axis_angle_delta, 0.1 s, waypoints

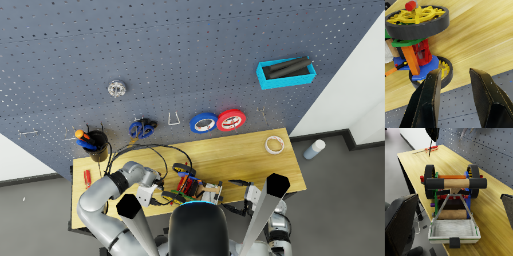R 209 -124 166, 38 91 -18, 92 -38 -1, 81. L 261 122 158, 15 -14 -98, 44 90 -6, 27. Camera 6 17 1128, 43 -3 -90, -4 -100 1

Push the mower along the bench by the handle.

right position: 0.0 0.0 0.0; rotation: -0.88 0.47 0.04 0.4; gripper: 8.2
left position: -1.6 6.0 4.0; rotation: -0.55 -0.50 -0.67 10.0; gripper: 2.8
